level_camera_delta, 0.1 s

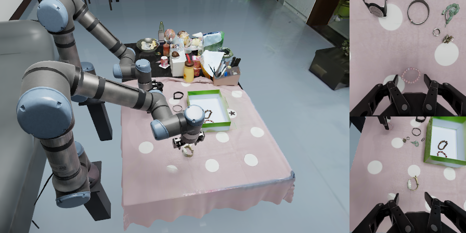R 58 878 647, -4 96 27, 96 -4 27, 76. L -161 977 999, 0 100 0, 17 0 -98, 78. Camera 996, 0 72 69, 100 0 0

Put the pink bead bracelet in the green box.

R500500500 L500504500500500500499
